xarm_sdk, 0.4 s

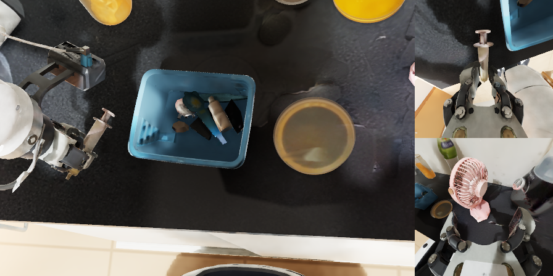R 349 -450 165, 89 36 -28, 37 -93 -4, 120. L 302 131 87, 4 -2 -100, -44 -90 0, 17. Camera 150 -209 699, 27 24 -93, 7 -97 -23
right.set_servo_cartesian([349.3, -449.8, 164.9, -171.3, -73.6, 13.1])
right.set_gripper_position(850)
left.set_servo_cartesian([302.2, 130.8, 87.0, -179.8, -2.5, -26.4])
left.set_gripper_position(119)

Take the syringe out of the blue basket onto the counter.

left.set_servo_cartesian([291.9, 156.2, 25.9, -180.0, -2.6, -25.4])
left.set_gripper_position(71)
